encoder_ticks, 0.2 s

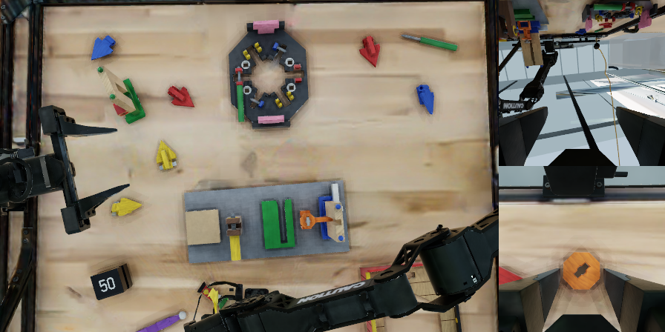R joints 22 148 123 -54 -27 115, -273 11 15, -49 0 -87, 1 100 -1, 45. L joints 10 6 1 0 -2 4, 51 218 184, 22 -97 -8, 98 21 7, 80. Camera 3 -4 870, 5 3 -100, 0 -100 -3
2294,3729,3450,1437,1741,3356,45,2163,2115,2058,2048,2020,2094,80

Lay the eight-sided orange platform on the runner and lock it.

2295,3731,3450,1440,1740,3356,41,2163,2115,2058,2048,2020,2094,80
